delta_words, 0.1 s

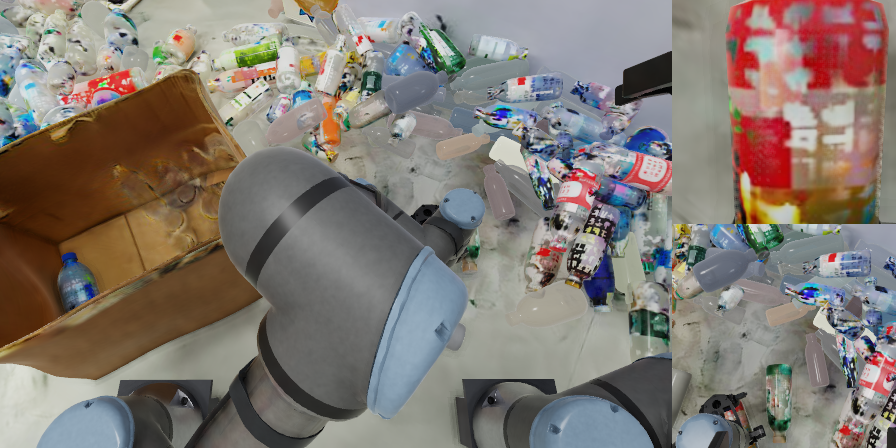R 362 341 298, 0 90 43, 100 0 2, 88. L 237 913 250, 4 99 -11, 93 0 37, 59. Camera 937, 0 92 38, 100 0 0

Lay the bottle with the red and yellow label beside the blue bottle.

L left 1 up 17 near 1 tipaway 0 close 40
